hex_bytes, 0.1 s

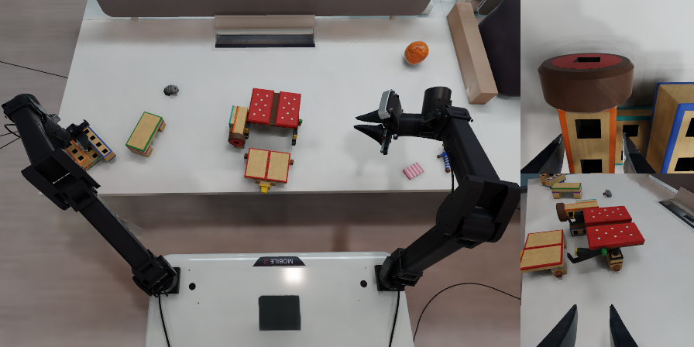R 277 737 435, -86 42 30, 33 0 94, 29. L -555 873 406, -1 100 2, 70 -1 72, 49. Camera 907, 1 93 36, 100 -1 0

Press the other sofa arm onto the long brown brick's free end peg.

800800800800800800AAF80180180B8008008006FF
